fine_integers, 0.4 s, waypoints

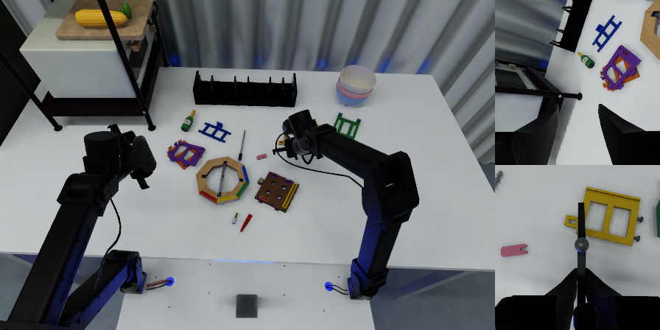R 427 -147 70, 51 10 -86, 23 -97 3, 8. L 289 286 242, 84 -11 -53, -54 -34 -77, 42. Camera -171 4 853, 56 1 -83, 2 -100 1
42669,-14689,6953,-29713,-3598,-8328,780,28850,28569,24197,-19196,14398,-11619,4246

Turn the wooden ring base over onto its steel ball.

38210,-1973,8341,-24505,-12933,-7208,0,35479,21530,17183,-23462,18418,-10920,4266
